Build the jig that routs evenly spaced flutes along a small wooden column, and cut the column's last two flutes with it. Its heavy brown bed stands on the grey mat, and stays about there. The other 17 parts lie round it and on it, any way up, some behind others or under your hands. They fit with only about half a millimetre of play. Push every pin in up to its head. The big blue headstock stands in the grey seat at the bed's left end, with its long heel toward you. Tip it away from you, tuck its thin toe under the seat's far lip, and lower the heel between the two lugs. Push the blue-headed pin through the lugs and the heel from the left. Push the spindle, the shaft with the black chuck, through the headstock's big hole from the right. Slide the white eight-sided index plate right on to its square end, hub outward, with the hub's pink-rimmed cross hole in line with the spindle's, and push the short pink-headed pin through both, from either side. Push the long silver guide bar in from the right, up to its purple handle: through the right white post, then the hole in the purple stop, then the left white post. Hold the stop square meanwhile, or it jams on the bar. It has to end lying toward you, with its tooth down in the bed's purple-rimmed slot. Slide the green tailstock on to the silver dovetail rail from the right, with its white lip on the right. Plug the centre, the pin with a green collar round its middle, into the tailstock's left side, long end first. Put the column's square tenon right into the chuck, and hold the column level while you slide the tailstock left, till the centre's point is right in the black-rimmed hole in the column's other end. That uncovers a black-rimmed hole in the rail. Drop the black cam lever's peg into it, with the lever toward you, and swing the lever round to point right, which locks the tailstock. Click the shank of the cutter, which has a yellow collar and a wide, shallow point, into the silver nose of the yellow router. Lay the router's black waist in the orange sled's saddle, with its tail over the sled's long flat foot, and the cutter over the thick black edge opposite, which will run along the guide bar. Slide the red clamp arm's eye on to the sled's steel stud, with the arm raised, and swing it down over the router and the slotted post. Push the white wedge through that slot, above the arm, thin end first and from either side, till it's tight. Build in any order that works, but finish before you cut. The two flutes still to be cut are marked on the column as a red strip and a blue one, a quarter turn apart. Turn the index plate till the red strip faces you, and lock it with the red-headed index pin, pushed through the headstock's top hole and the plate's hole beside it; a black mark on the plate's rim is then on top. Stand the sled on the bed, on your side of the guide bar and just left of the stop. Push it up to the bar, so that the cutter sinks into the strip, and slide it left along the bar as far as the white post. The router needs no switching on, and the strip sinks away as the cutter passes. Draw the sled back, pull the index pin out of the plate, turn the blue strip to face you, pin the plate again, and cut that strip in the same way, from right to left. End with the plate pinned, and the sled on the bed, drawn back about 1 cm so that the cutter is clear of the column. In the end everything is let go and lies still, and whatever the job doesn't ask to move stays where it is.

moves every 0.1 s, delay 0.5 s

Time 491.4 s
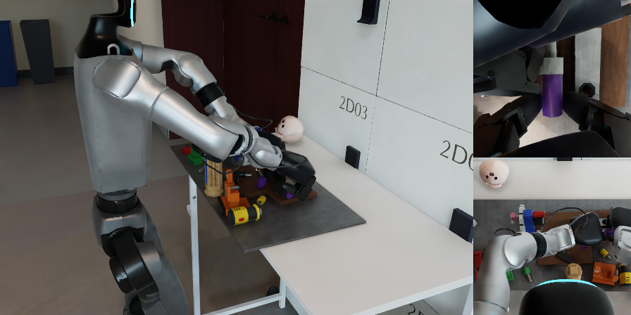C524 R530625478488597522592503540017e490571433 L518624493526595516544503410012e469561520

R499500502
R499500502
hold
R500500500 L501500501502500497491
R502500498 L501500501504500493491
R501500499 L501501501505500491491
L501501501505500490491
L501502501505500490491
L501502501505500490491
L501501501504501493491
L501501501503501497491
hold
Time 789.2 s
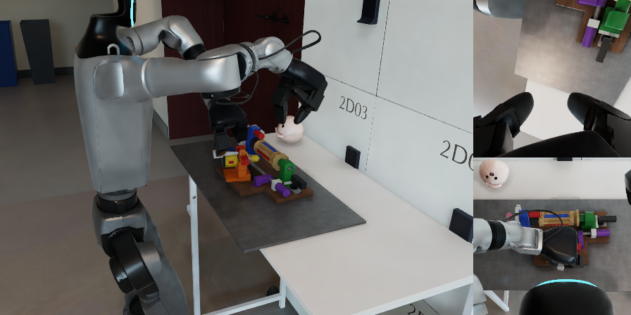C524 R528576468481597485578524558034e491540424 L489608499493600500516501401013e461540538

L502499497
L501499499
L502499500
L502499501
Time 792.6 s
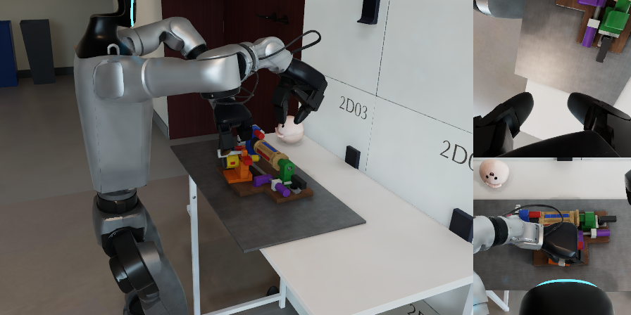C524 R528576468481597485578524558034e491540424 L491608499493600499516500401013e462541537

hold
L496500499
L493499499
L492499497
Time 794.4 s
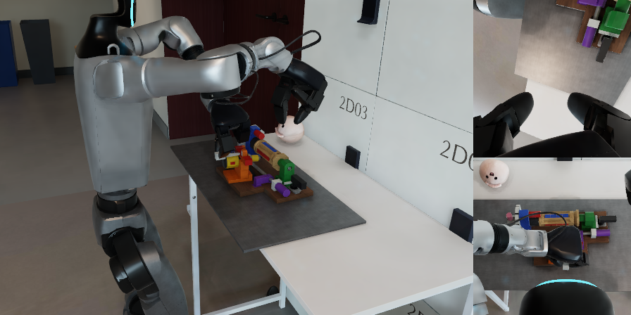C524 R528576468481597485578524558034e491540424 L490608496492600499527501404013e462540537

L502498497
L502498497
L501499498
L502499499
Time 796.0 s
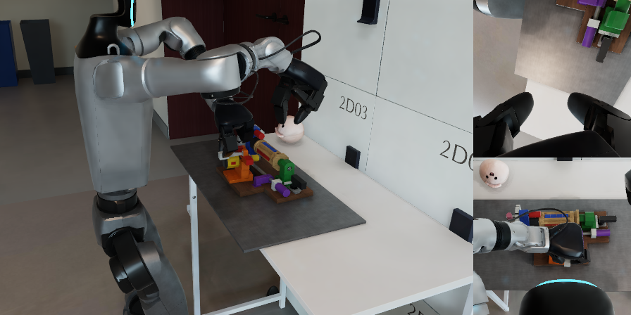C524 R528576468481597485578524558034e491540424 L492608496492600499527501404013e462541537

hold
L501500500
L502500501
hold
hold
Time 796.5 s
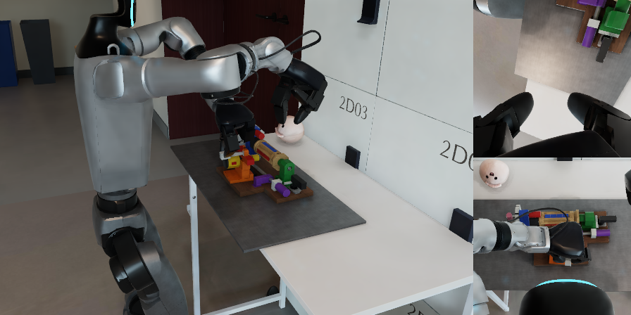C524 R528576468481597485578524558034e491540424 L493607496493600498529501404013e462541537

hold
hold
L501500500
L502500500
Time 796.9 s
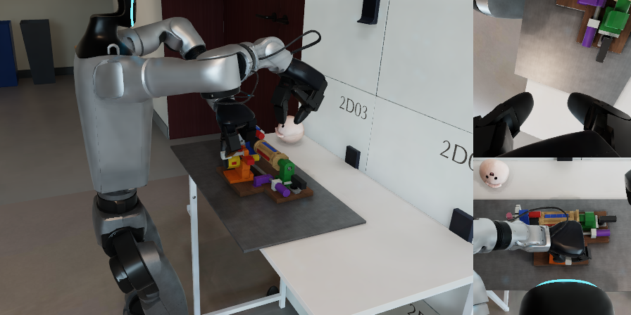C524 R528576468481597485578524558034e491540424 L493607496492600498530501405013e463541536

L504500501
L504500501
L503500501
L503500501
L503500501
L503500501
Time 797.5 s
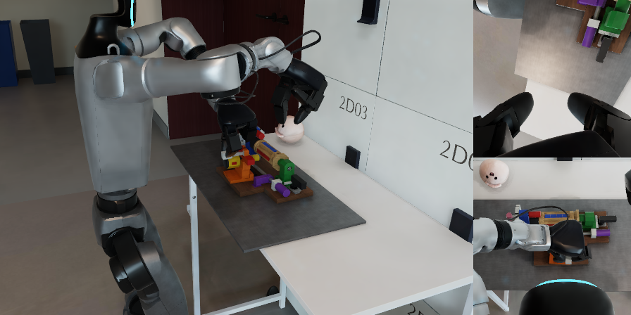C524 R528576468481597485578524558034e491540424 L494607496492600499530501404013e463541536

L502500501
hold
hold
hold
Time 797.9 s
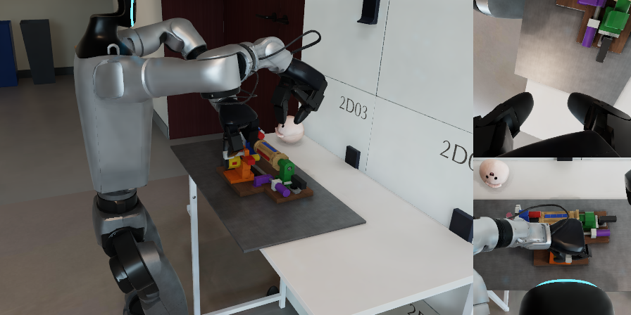C524 R528576468481597485578524558034e491540424 L495607496492600499529501404013e463542536

hold
R497506503507502502505
R495511506514504505505
R492514510519505507506
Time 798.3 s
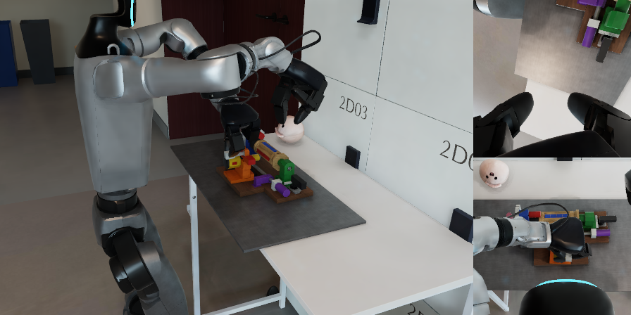C524 R528576468481597485578524558034e491540424 L496608497492600499530501404013e463542536

R492512511520505507506
R492511511521506507506
R492511511521506507506
R492510512521505507507
R492510512521505506507
R492510512522505506507
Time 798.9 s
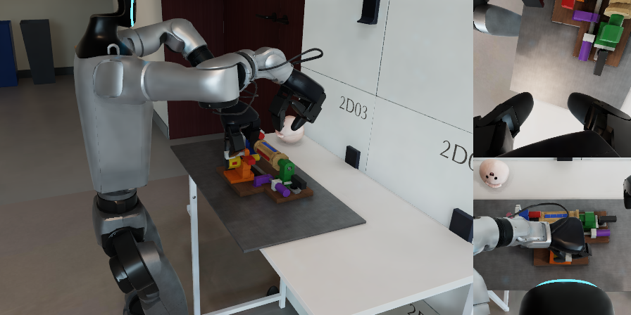C524 R526581470475597500579521557035e491544422 L496608497492600499530501404013e463542536

R491510513522505506507
R491509514522504506507
R491508514522504506506
R492508514522504506507
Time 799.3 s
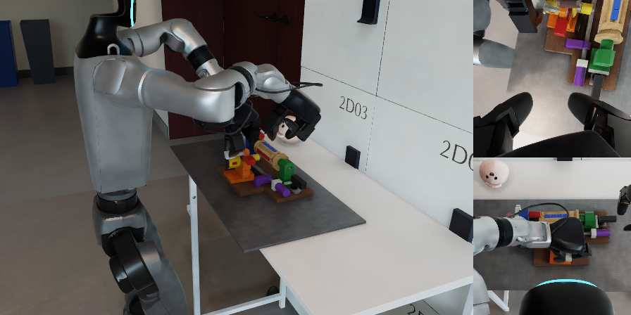C524 R523587473467591524582515555036e489551419 L496608497492600498530501404013e463542536

R493509513522505506507
R493509513522505507507
R492510512522505507506
R493509512522505506507
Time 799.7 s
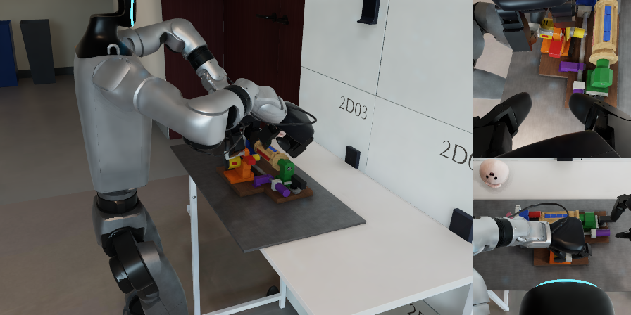C524 R520593476462580547585510552038e486558415 L496608497492600498530501404013e463542536

R492510512521505506507
R493510511521505506506
R492511511521504507506
R492510510520504506505
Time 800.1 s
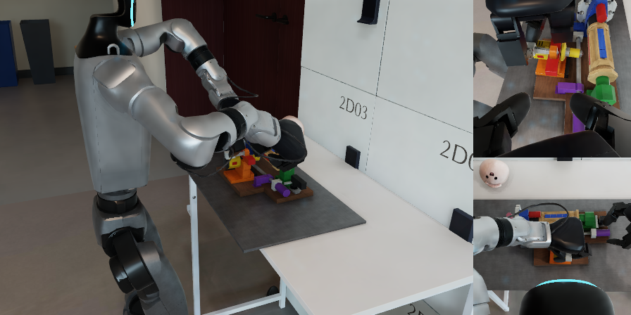C524 R517599480460560569588505547040e481567414 L496608497492600498530501404013e463542536

R493508509518504505505
R494506507515503504505
R496502504509502503505
R495502503508501503505
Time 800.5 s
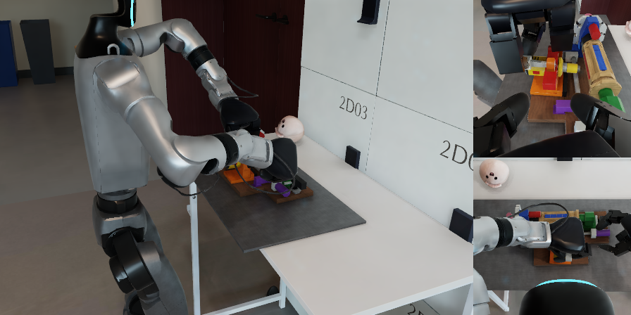C524 R514604484461538584591502542041e477575414 L496608497492600498530501404013e463542536

R494503504508501503505
R493505505510501504505
R494505505510501504505
R494505504509501503505
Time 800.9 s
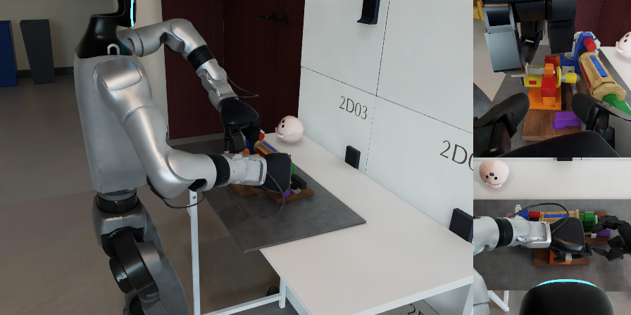C524 R513607486463523590593500538041e473581416 L496608497492600498530501404013e463542536

R495502503506500502505
R495500501503500501505
R495498501502499501505
R495498502502499501505
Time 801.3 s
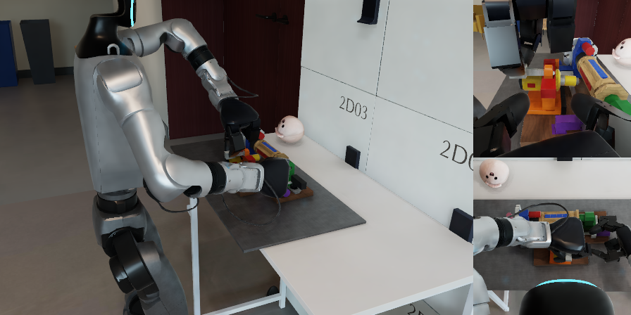C524 R512609487465512593594500535041e471584418 L496608497492600498530501404013e463542536

R496497502502499501505
R495498502501499501505
R496498502501499501505
R497499501501499501505
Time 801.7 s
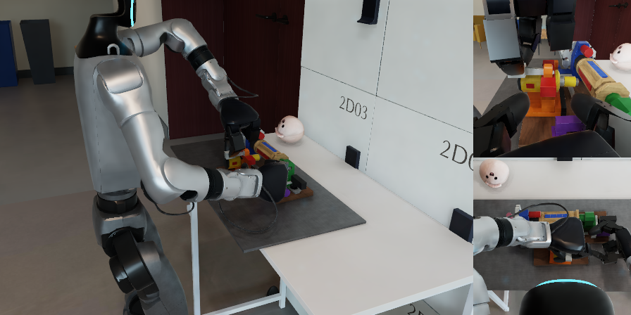C524 R512610487466508594594499534042e470586419 L496608497492600498530501404013e463542536

R498501500500499501505
R498501500500499501505
R499501500500500500505
R500501500500500500505
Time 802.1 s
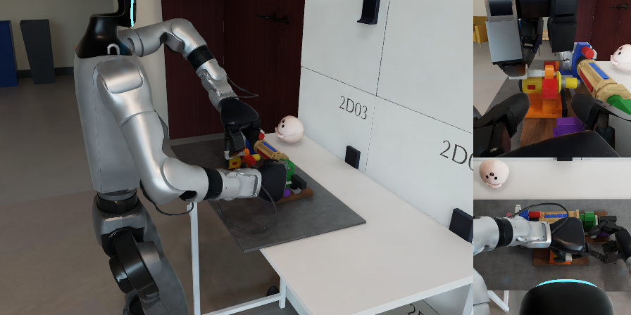C524 R511609488466507594594499534042e470586419 L496608497492600498530501404013e463542536

R500500500500500500505
R500500500500500500505
R500500500500500500505
R498501506500500500505
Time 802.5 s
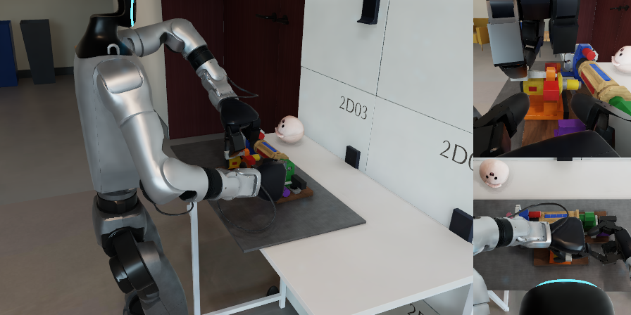C524 R511609488466507594594500535042e470586420 L496608497492600498530501404013e463542536

R497502510500500500505
R497503511500500500505
R497502509499500500505
R497502508499500499505
R496501507499499499505
R495500508500499499505
R495500508499499499505
R495500509500499499505
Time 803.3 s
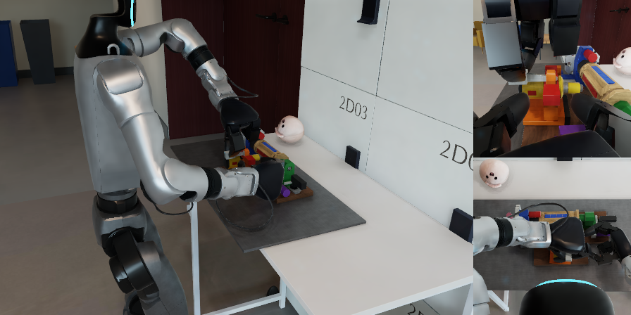C524 R510610491466505594594500534042e470587421 L496608497492600498530501404013e463542536

R497500506499499499488
R498499504500500499488
R500500502499500499491
R500499502500500499495
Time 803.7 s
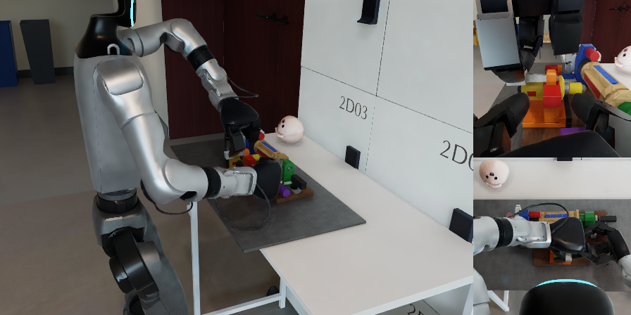C524 R509610492466506594594500534042e470587422 L496608497492600498530501404013e463542536

hold
hold
hold
R499499501500499499467
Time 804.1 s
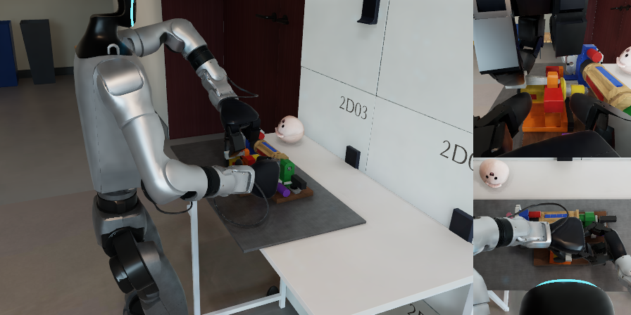C524 R508611494466506594594501534037e470588422 L496608497492600498530501404013e463542536

R499500500500499500467
R500500500500500500478
R500500500500500500486
R500500500500500500486
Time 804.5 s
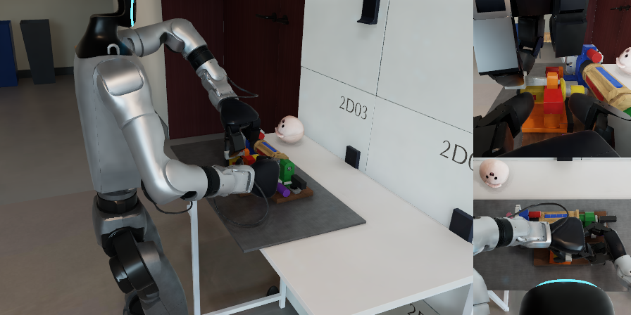C524 R508610494466506594594500534035e470588423 L496608497492600498530501404013e463542536

R500500500500500500486
hold
hold
hold
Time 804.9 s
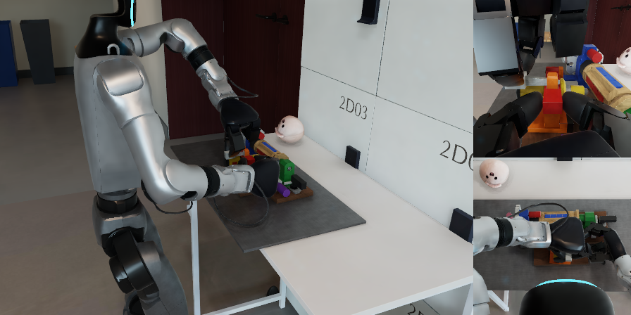C524 R508610494466506594594500535017e470588423 L496608497492600498530501405013e463542536

hold
L502500500500498500490
L503499500500497501490
L505499501499496502490
L506499501499495502490
L506499501499498502490
L505499502500501501490
L505500502
L505500502
L505500502
L503499501
